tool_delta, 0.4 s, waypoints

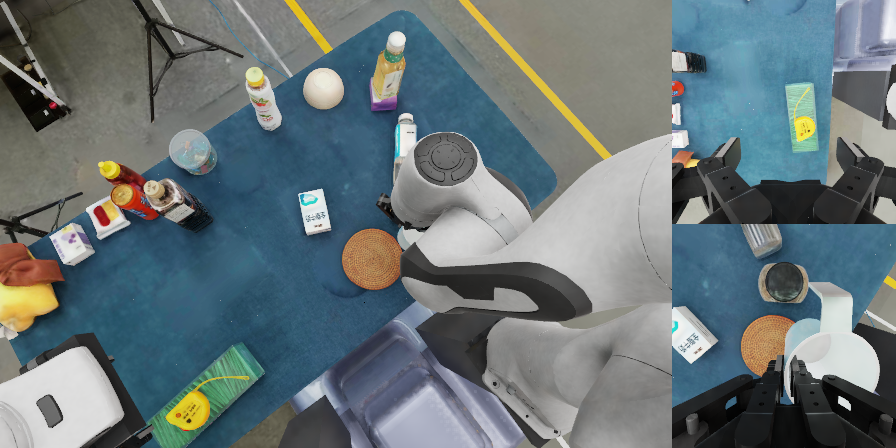R 135 735 161, 4 100 -1, 89 -4 -45, 6. L -243 471 -102, 0 100 1, 59 1 -81, 85. Camera 985, 0 98 21, 100 0 0

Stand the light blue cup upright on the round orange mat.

R448443594497497550495
